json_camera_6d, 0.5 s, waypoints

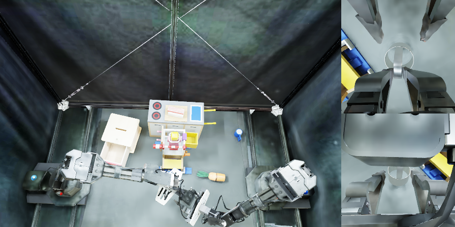R 35 356 1068, -78 -22 58, 51 -76 40, 40. L -18 332 1098, -3 44 90, -51 77 -39, 11. Camera 1245, 2 -44 -90
{"right": {"position": [0.035, 0.356, 1.068], "rotation": [-0.350, -0.615, -0.707, 0.514, -0.757, 0.404], "gripper": 0.040}, "left": {"position": [-0.018, 0.332, 1.098], "rotation": [0.861, 0.470, -0.196, -0.508, 0.766, -0.393], "gripper": 0.011}}

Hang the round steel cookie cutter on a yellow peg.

{"right": {"position": [0.036, 0.357, 1.073], "rotation": [-0.360, -0.609, -0.707, 0.517, -0.761, 0.392], "gripper": 0.039}, "left": {"position": [-0.017, 0.330, 1.095], "rotation": [0.858, 0.470, -0.208, -0.513, 0.766, -0.387], "gripper": 0.000}}
